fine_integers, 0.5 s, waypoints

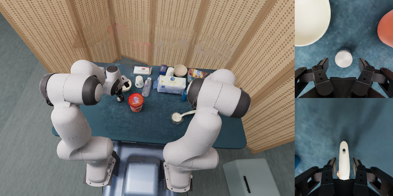R 386 -394 49, -12 32 -94, -93 -36 0, 34. L 458 195 59, -1 0 -100, -76 -64 1, 62. Camera -160 -39 1131, 50 1 -86, 6 -100 2
38646,-39399,4851,-24012,16539,4178,3419,45769,19534,5904,28445,-13229,-107,6196

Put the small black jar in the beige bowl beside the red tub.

39116,-40633,10206,-23970,16511,4293,8500,45848,19509,3932,28486,-13225,-84,6193
